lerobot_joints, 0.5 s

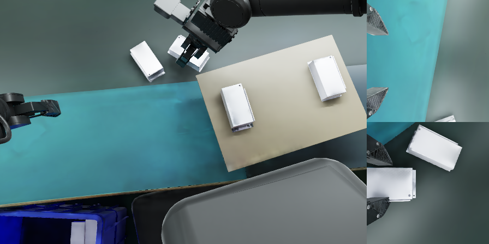R joints 86 -162 -58 -79 -115 41 -16, 492 -39 54, 18 18 -97, 71 -71 0, 52. L joints -116 86 -117 -125 158 46 72, 340 323 238, 18 1 -98, 7 -100 0, 85. Camera 148 47 867, 18 -4 -98, -21 -98 0
{"right_j1.pos": 86.4, "right_j2.pos": -161.6, "right_j3.pos": -57.8, "right_j4.pos": -78.7, "right_j5.pos": -115.3, "right_j6.pos": 40.6, "right_j7.pos": -15.7, "right_grip.pos": 48, "left_j1.pos": -116.1, "left_j2.pos": 86.2, "left_j3.pos": -117.2, "left_j4.pos": -124.7, "left_j5.pos": 157.7, "left_j6.pos": 45.8, "left_j7.pos": 72.2, "left_grip.pos": 79}

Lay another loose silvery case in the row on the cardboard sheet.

{"right_j1.pos": 74.4, "right_j2.pos": -159.6, "right_j3.pos": -62.2, "right_j4.pos": -83.0, "right_j5.pos": -124.4, "right_j6.pos": 50.0, "right_j7.pos": -18.6, "right_grip.pos": 35, "left_j1.pos": -116.1, "left_j2.pos": 86.2, "left_j3.pos": -117.2, "left_j4.pos": -124.7, "left_j5.pos": 157.7, "left_j6.pos": 45.8, "left_j7.pos": 72.2, "left_grip.pos": 80}
